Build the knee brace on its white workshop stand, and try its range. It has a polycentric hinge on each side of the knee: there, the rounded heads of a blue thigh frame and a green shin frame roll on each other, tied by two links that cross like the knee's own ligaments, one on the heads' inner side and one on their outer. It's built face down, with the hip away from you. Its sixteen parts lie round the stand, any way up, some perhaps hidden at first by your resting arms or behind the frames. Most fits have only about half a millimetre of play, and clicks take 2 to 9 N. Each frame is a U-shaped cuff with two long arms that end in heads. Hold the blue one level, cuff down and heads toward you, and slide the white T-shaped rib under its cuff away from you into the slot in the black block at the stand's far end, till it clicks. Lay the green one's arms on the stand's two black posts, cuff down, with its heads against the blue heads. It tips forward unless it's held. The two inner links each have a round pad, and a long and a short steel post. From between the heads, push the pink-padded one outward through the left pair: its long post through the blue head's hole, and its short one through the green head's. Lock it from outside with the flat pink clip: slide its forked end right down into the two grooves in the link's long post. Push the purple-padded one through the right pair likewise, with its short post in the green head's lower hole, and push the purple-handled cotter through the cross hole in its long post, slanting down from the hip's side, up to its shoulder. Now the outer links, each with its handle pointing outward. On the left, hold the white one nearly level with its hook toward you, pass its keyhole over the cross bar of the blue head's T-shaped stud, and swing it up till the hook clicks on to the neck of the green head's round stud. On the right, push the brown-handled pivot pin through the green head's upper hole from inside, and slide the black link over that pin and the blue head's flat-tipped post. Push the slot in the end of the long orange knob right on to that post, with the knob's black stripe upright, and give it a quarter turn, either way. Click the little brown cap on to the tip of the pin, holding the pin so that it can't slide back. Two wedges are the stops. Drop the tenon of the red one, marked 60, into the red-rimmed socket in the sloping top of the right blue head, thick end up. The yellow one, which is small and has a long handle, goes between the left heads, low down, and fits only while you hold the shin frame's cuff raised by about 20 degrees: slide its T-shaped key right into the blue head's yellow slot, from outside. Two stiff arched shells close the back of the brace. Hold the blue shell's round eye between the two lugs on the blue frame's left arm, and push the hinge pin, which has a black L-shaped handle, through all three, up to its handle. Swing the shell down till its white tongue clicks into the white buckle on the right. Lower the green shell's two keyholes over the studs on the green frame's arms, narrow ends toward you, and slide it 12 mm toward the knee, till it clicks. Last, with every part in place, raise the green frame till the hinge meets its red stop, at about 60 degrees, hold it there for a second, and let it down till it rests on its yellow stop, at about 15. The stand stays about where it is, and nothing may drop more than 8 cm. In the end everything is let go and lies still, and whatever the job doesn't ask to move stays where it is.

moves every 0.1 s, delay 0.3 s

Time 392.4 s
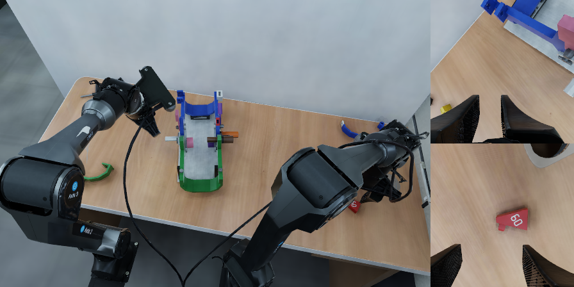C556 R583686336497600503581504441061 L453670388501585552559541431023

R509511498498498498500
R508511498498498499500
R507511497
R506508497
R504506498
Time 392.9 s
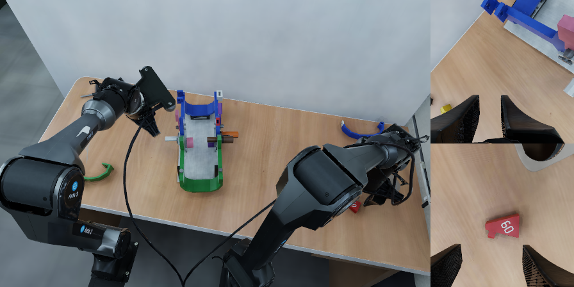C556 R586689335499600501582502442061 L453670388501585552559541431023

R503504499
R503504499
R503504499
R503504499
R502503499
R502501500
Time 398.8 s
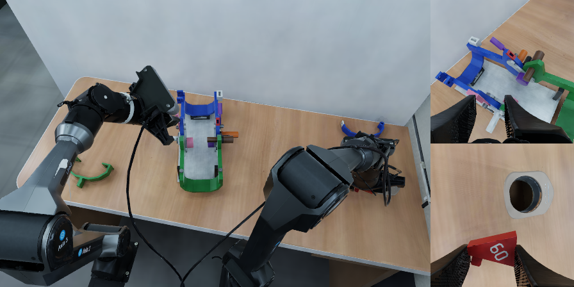C556 R595690342536593512590469471044 L476653371554570546552515416029

R496483524506482484490 L544492484495514481500
R494480526506480483490 L547495484493515480500
R491479527507480484490 L547496487491514479500
R488479528507480484490 L546495488491513478500
R484478528508479485490 L532496490494510485500
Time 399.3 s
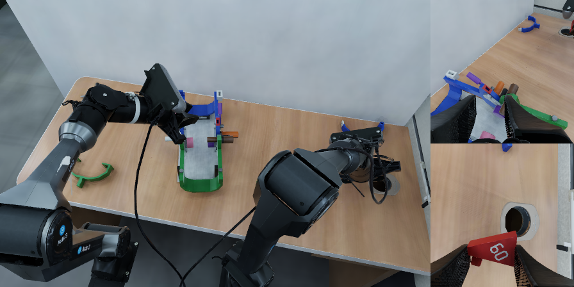C556 R595685349548584525588454487044 L488648368573557538543505410029

R481478528508479485490 L518497490496507491500
R478478527508479486490 L509499491498505497500
R475478527508479486490 L506501491498504498500
R471478526509479487490 L505501491498503499500
R467479526510479487490 L504500492498503499500
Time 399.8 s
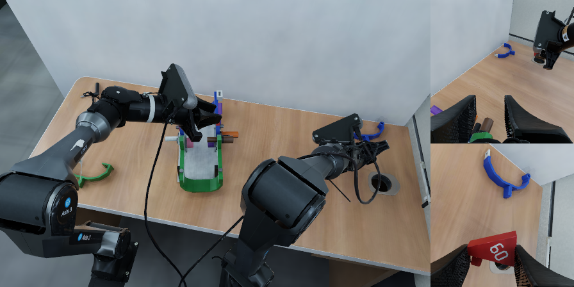C556 R590677359554570546577437505044 L501646367586543526533491406029

R464479524510478486490 L503501493498503499500
R463479522510479487490 L502501495
R461478519511480489490 L501501497
R459478518510480490490
R469484513508485493490
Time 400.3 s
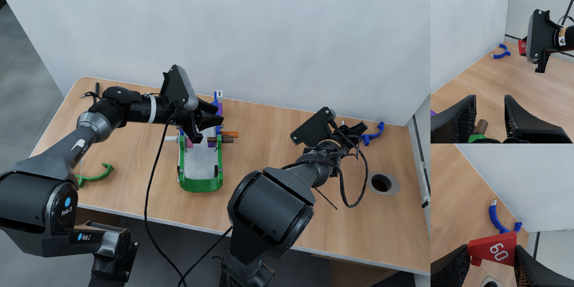C556 R578670368548555568561423520044 L502646366588542524530490405029

R468486511508485493490
R464486509508484493490
R469488507507486494490
R465486507507485494490
R461486506508483494490
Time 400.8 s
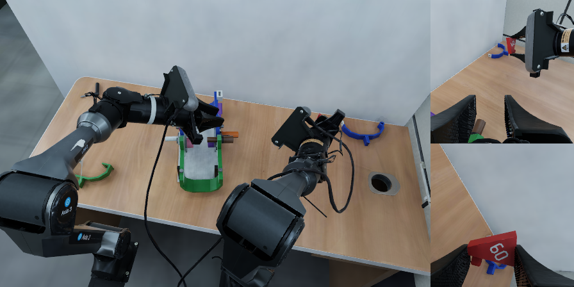C556 R565664374536543583546415524044 L502646365588542523530489405029

R465488504507485495490
R462488502508484495490
R459487501508484495490
R463488500508485496490
R461488498508484496490
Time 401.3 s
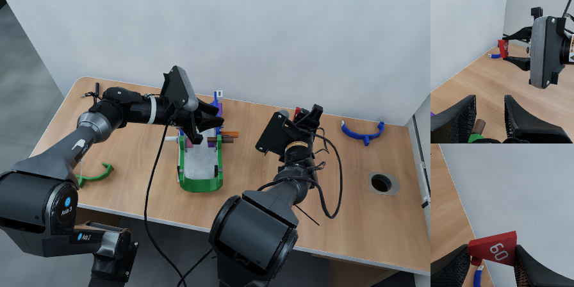C556 R551660376521533592534409525044 L502646365588542523530489405029

R458489496508483496490
R462490496508485496490
R460490493508484497490
R460490491508485497490
R461490491507485498490
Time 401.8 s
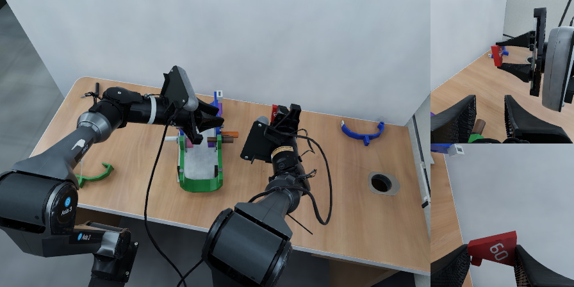C556 R536656375502524597523405523044 L502646365588542523530489405029

R473493494506489498490
R478494494505491499490
R480495493505492499490
R480495493504492500490
R481495493504493500490
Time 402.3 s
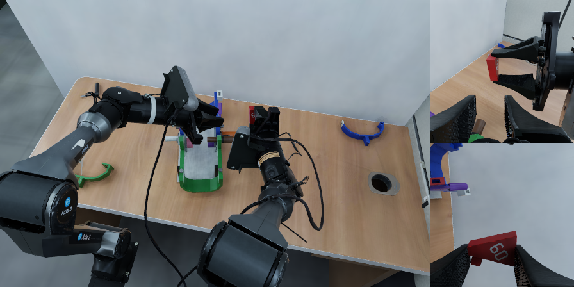C556 R523653373486517598515403519044 L502646365588542523530489405029

R484495494503494500490
R487496495503495500490
R488496496503496500490
R488497496503496501490
R488496496503496501490
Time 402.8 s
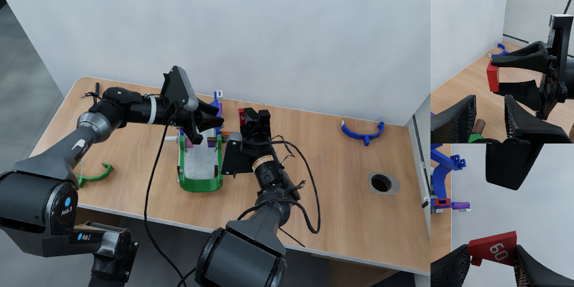C556 R517652370478513597512402517044 L502646365588542523530489405029

R491496496503497501490
R494496498502498501490
R497497499
R498497499
R498497499
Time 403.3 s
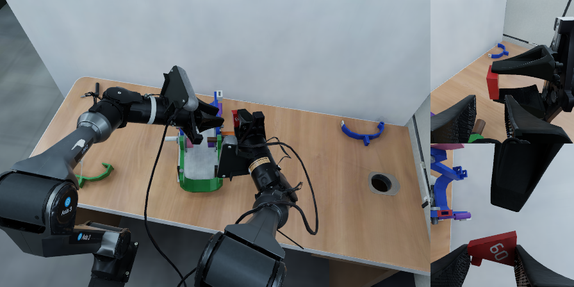C556 R513652369473512596511402515044 L502646365588542523530489405029

R498497499
R498498500
hold
hold
hold
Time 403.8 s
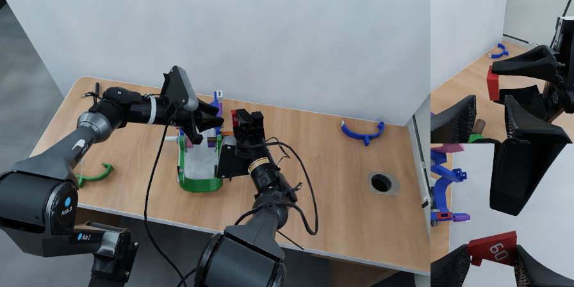C556 R513651369472511595511402515044 L502646365588542523530489405029

hold
hold
L506503501501501498500
L511507503501502497500
L515508504501502497500
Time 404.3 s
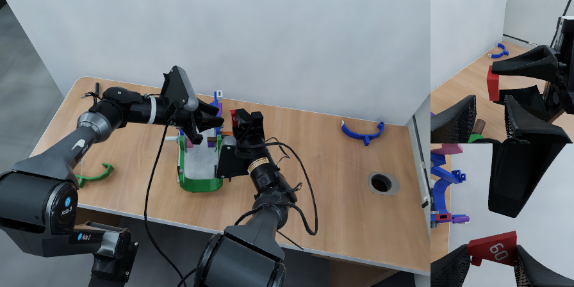C556 R512651369472511595511402514044 L502646365588542523530489405029

L513507505
L511505506
L506503506
L505503506502498501500
L505503506502498501500
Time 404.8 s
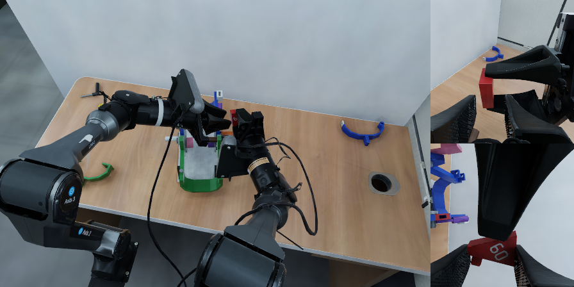C556 R512651369472510596512402514044 L507649365590539519526487404029

L507504506
L507504506
L505503506
L503501505
L501500505
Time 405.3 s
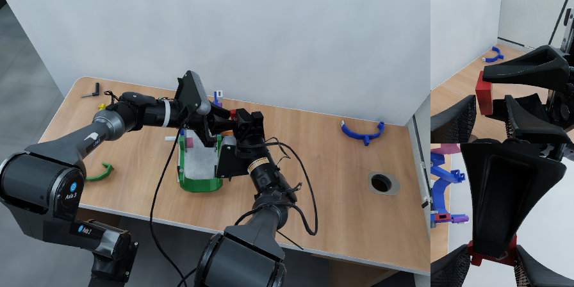C556 R512651369472510596511402514044 L510650366590539519526487404029

L500500505
L499499505
L499499505
L499499504
L499499504
L500498503
L500498501
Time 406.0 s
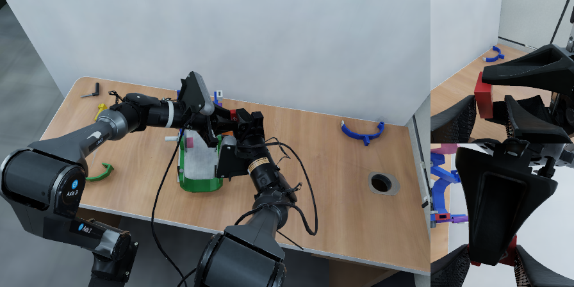C556 R512651369472510596511402514044 L511651366590539520527488404029

hold
hold
hold
L500499500500500500471
L500500500500500500471
L500500500500500500484
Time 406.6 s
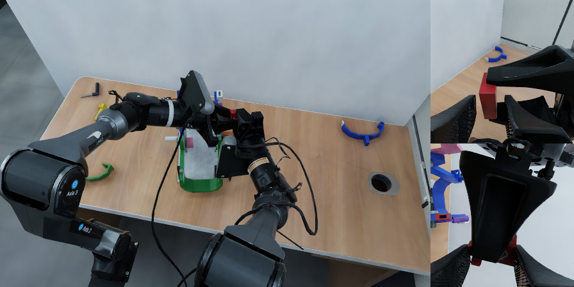C556 R512651369472510596511402514044 L511651367589539521528489405029

L501499499500500500489
L500500499500500500489
L500500499500500500489
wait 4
R500500500500500500514
R500500500500500500511
R500500500500500500509
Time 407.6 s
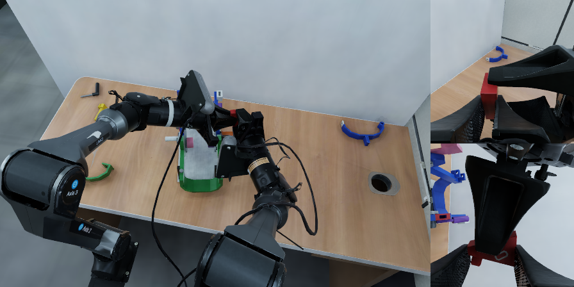C556 R512651369472510595511402514044 L511651367589540522528489405012

hold
hold
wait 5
R505499485500500501536 L499502499496499506490
R510498471499501502536 L499503498491497513490
R507498474499500502522 L499503499492497512490
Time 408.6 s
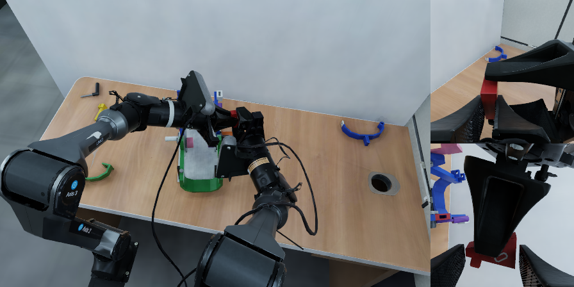C556 R512651369472510595512402514055 L511651367589540522528489405012

R501502482495499508500 L496499505494492513490
R500506490492500515500 L493496510496488515490
R502508492490502520500 L491486518498482514490
R502509492489503521500 L489479525500478513490
R502509492489503520500 L489470529504477508490
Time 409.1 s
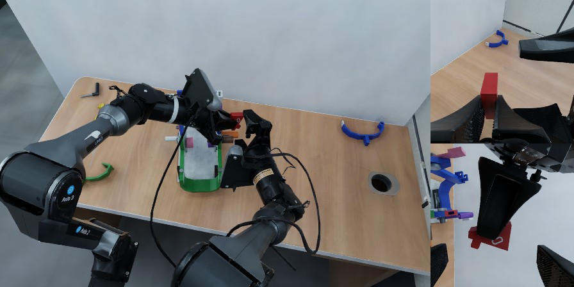C556 R515651362472511595517403517090 L510652366582553520533484407012

R502509492489503520500 L490464530506477504490
R501507494492502514500 L493469524507483501490
R500506493492503514500 L495466522508483497490
R501507493492503515500 L497461522509482495490
R501506494493503513500 L499465518508485495490
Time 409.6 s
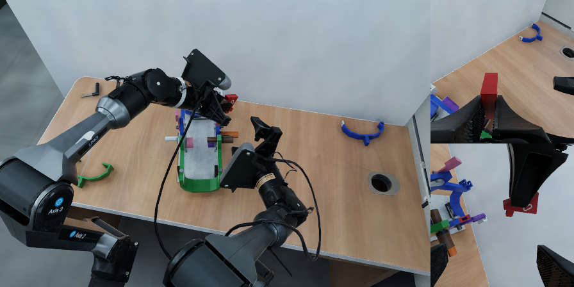C556 R516654359473517595544415528090 L506644374565565540559491419012

R501507494492504514500 L500490511500486499490
R501508493491504516500 L502516503492487502490
R502507494493503513500 L502519501492490502490
R502508493492504514500 L501530499489489505490
R501508493491504515500 L500538497487488507490
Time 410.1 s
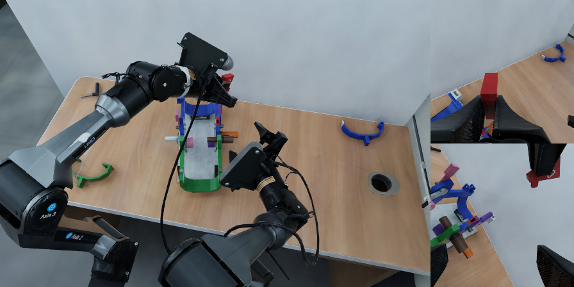C556 R516657358473521594561428534090 L505636379556561555574493433012

R501507494493503512500 L500532497490490506490
R501508494492504513500 L497535498491488507490
R501508493491505515500 L496537497491485508490
R502510491489506519500 L495537498492483509490
R502511491488507520500 L493534500494483509490
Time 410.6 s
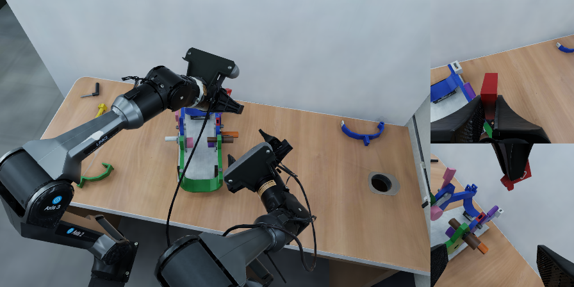C556 R517659356473526593575446537090 L504646378544572553584488447012

R501511492489507521500 L494525501497486507490
R501510494490506521500 L496519502499488505490
R500510506493504522500 L497514502501491504490
R499509517496501523500 L498513502501492504490
R499516526496501523500 L498512503502493504490
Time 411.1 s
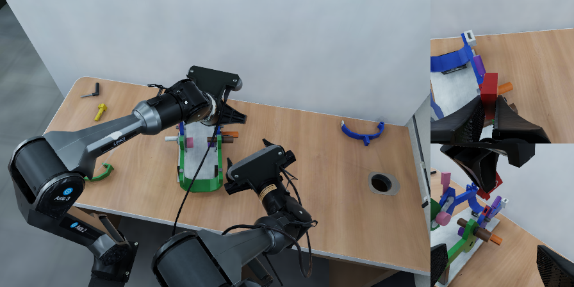C556 R518663353474532591589473535090 L502658376526581553594492466012

R502521530495503522500 L498511503502493504490
R503525528494504517500 L499510503502494504490
R504525523493505512500 L499508503502495504490
R503522518494504507500 L500508502502496503490
R503519514494503505500 L500507502501497503490
